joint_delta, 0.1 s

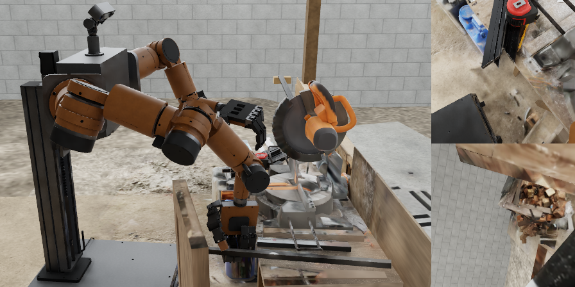R joints -22 63 144 43 -45 42 -84, 454 -419 24, 0 -97 -26, -50 -22 84, 13, tips -93 -82 140, -93 -107 139, -66 -120 136, -37 -90 43, -19 -109 35. L joints -114 -90 -46 100 -131 59 -48, 487 101 210, 3 0 -100, 97 24 3, 69, tips -96 71 152, -116 141 154, -92 160 152, -36 90 43, -19 109 35. Camera 553 -1776 902, -9 93 -34, 99 10 0

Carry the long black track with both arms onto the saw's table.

R505488501508499502496497t500500500i500500501m500500500r500500500l500500500 L500500500500500500500499i499501500m499501500r500500500l500500501
